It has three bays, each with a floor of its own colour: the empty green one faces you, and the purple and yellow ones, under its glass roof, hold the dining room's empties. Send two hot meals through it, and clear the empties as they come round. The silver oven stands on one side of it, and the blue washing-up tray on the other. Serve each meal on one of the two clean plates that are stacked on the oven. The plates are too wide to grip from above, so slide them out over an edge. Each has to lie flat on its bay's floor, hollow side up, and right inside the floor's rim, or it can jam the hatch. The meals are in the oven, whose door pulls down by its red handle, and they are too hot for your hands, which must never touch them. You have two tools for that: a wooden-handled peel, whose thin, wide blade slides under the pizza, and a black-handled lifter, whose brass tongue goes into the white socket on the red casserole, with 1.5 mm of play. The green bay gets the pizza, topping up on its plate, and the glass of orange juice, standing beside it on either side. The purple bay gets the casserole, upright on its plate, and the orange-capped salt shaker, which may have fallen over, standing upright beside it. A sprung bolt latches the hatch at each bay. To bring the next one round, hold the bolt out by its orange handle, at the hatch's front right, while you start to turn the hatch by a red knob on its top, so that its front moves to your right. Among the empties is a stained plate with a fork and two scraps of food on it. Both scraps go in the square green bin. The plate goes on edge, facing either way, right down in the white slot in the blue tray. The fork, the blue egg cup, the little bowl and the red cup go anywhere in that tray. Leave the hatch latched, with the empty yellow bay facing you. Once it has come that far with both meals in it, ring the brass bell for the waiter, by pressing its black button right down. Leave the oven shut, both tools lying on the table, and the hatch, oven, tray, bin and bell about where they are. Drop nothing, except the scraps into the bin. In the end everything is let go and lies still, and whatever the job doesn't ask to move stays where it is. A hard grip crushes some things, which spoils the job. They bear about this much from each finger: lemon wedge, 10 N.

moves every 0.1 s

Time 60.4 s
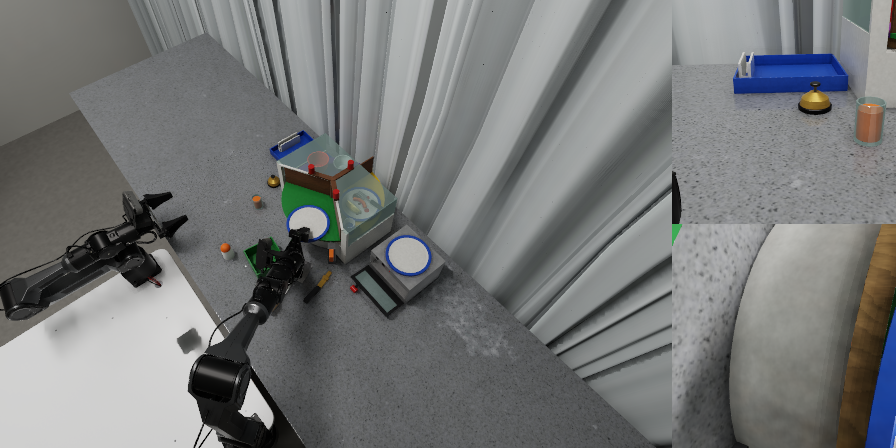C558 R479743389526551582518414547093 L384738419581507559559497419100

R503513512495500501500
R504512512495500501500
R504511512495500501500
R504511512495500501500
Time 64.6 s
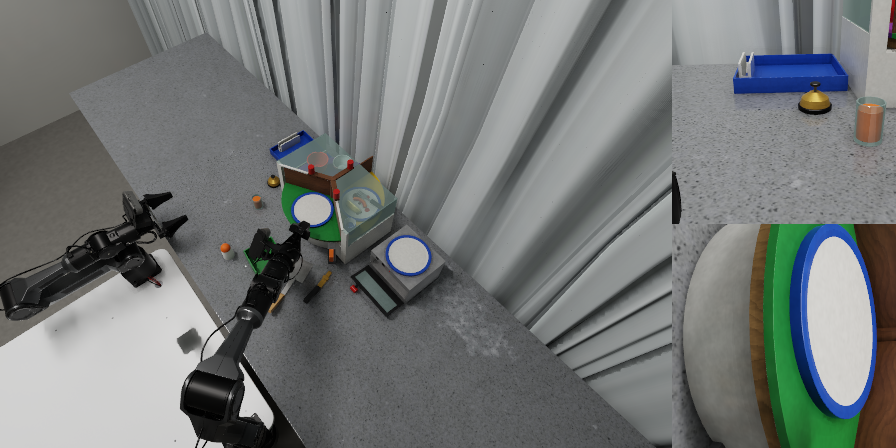C558 R477730385525545585542415533094 L384738419581507559559497419100

R497497485514511519500
R496499484514511519500
R495502482513511519460
R494504481512511520460
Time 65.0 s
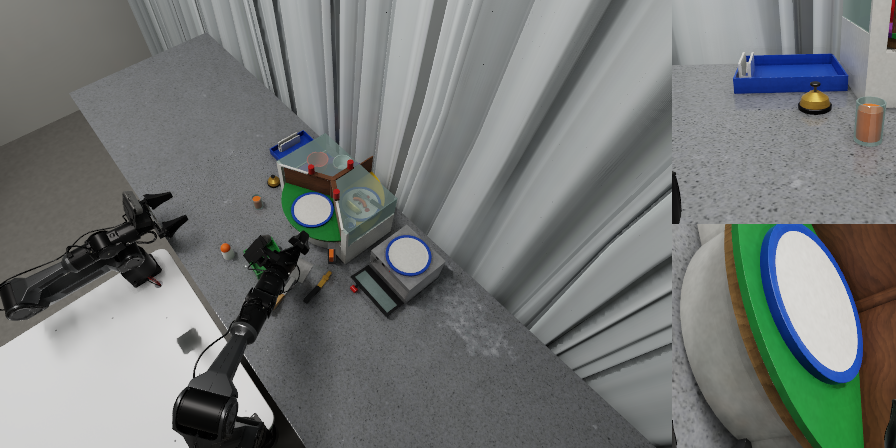C558 R476728379527537589561422514070 L384738419581507559559497419100

R493506480512511520460
R492508479511511520479
R492512478510511520492
R492515477510511520500
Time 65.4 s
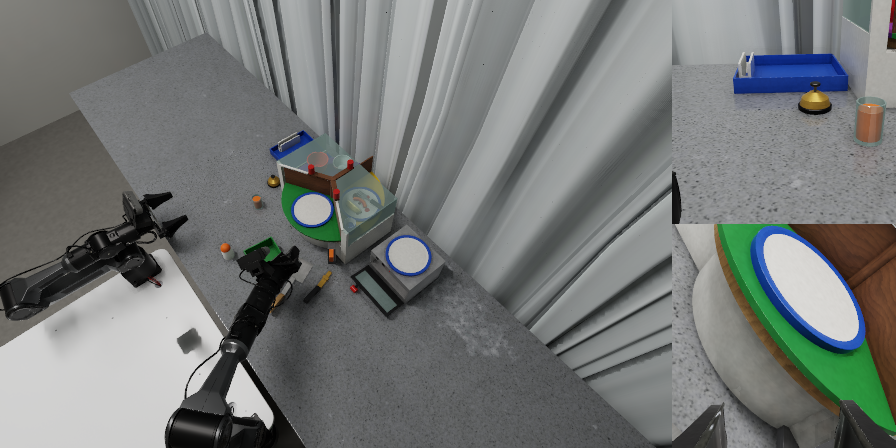C558 R472729370530531590577436496041 L384738419581507559559497419100

R491519476509511520500
R489521475508511520500
R488524474507511520500
R487526473506510520500
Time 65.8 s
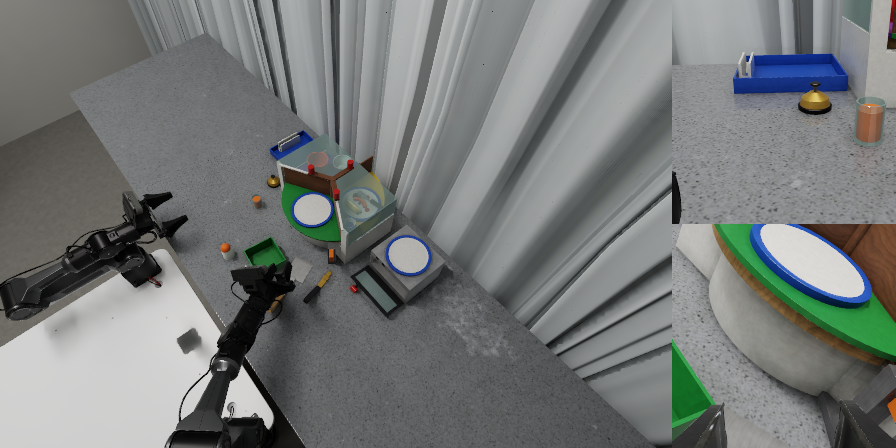C558 R467733361534527590588456480041 L384738419581507559559497419100

R486530471504510520500
R485533470503509520500
R485536472501509518500
R487535476500508515500
